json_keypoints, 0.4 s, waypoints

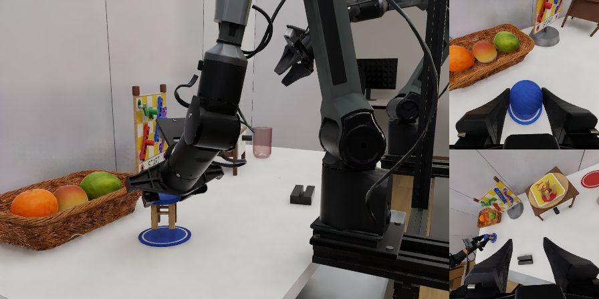R 281 -160 279, 57 40 -72, 3 -88 -47, 58. L 309 322 73, 67 -38 -63, -50 -87 0, 58. Camera -123 877 282, 48 -86 -18, -87 -49 0
{"right": {"points": [212.9, -208.4, 365.0, 279.8, -125.4, 297.3, 282.4, -194.7, 260.5]}, "left": {"points": [228.3, 368.4, 149.3, 289.6, 288.7, 73.2, 328.1, 356.1, 73.1]}}

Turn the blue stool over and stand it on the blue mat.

{"right": {"points": [178.6, -250.7, 353.6, 256.8, -178.0, 286.0, 272.4, -253.6, 269.0]}, "left": {"points": [226.2, 370.5, 130.7, 289.6, 294.6, 53.8, 324.1, 357.5, 53.6]}}
